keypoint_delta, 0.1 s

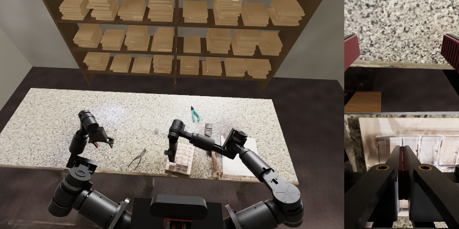R 11 1193 424, 0 100 0, 22 0 98, 0. L -435 1098 484, -2 100 -3, 100 2 -3, 86. Camera 1249, 0 83 56, 100 0 0

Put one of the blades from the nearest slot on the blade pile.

R503489510500500504499500495
